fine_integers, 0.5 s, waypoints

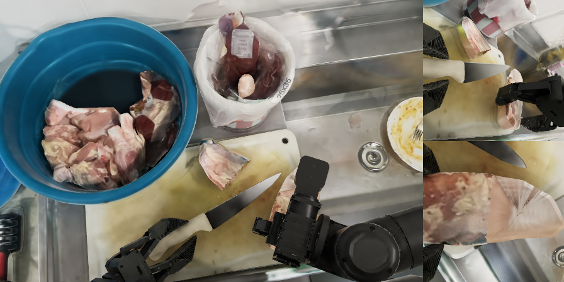R 196 -121 38, 0 -14 -99, -50 -86 12, 80. L 242 76 77, 45 -75 -48, -88 -30 -36, 32. Camera 167 42 854, 30 -5 -95, -17 -99 0
19570,-12145,3846,29074,-7726,592,7994,24175,7609,7664,18421,-16362,13986,3179

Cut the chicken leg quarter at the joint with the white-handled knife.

19947,-12066,4195,27195,-12818,471,3842,25800,8850,4650,16812,-15769,10625,0
